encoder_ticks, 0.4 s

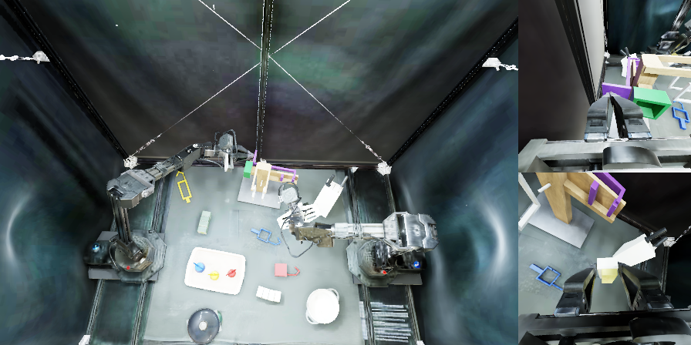R joints -5 -1 21 -41 78 76, 160 -156 172, 63 -11 -77, 26 -90 35, 36. L joints 58 22 9 -96 49 118, 378 31 187, 9 -96 -25, -100 -9 -1, 0. Camera -205 21 1227, 44 -2 -90, 1 -100 3
1989,2040,2285,1586,2930,2907,36,2702,2295,2153,953,2601,3394,0

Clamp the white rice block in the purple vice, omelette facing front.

1968,2079,2226,1466,2953,3098,33,2694,2299,2151,958,2603,3388,0
